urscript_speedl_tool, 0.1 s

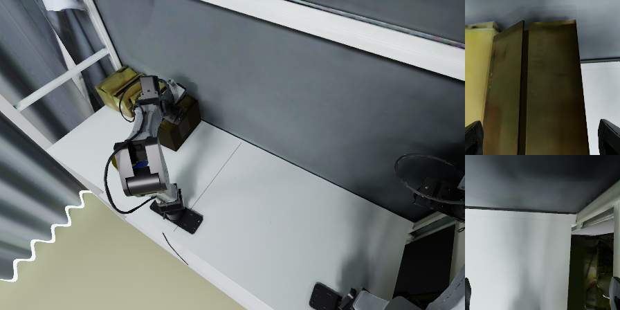R 502 543 228, 25 87 43, 88 -2 -48, 98. L -228 673 678, 14 69 71, 85 29 -44, 81. Camera 851, 0 83 56, 100 0 0

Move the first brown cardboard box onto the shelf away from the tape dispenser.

speedl(in_tool([0.000, 0.000, 0.000, 0.00, 0.00, 0.00]), a=5) # right
rq_move(0) # right
speedl(in_tool([-0.029, 0.013, 0.030, 0.00, 0.00, 0.00]), a=5) # left
rq_move(41) # left
